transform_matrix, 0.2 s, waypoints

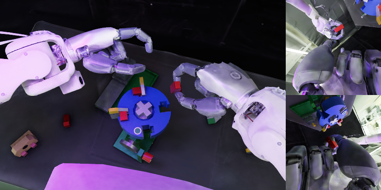R 431 -18 295, 1 69 -72, -96 -19 -20, 15, tips -42 -81 196, -38 -103 196, -21 -75 99, -2 -79 92, 15 -87 82. L 455 67 349, -10 -93 -35, 99 -7 -9, 36, tips -48 75 198, -47 122 200, -20 75 102, 0 77 96, 19 83 84. Camera 187 3 796, 38 9 -92, 24 -97 0
right matrix: 0.281 -0.960 0.014 0.431 -0.696 -0.194 0.691 -0.018 -0.660 -0.204 -0.723 0.295; gripper: 0.015; thumb: -0.042 -0.081 0.196; index: -0.038 -0.103 0.196; middle: -0.021 -0.075 0.099; ring: -0.002 -0.079 0.092; little: 0.015 -0.087 0.082
left matrix: -0.055 0.994 -0.098 0.455 0.353 -0.072 -0.933 0.067 -0.934 -0.086 -0.347 0.349; gripper: 0.036; thumb: -0.048 0.075 0.198; index: -0.047 0.122 0.200; middle: -0.020 0.075 0.102; ring: 0.000 0.077 0.096; little: 0.019 0.083 0.084

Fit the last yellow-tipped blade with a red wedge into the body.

right matrix: 0.269 -0.962 0.038 0.443 -0.691 -0.165 0.703 -0.015 -0.671 -0.215 -0.710 0.301; gripper: 0.000
left matrix: -0.029 0.997 -0.069 0.455 0.369 -0.053 -0.928 0.067 -0.929 -0.052 -0.367 0.349; gripper: 0.037; ring: 0.000 0.077 0.095
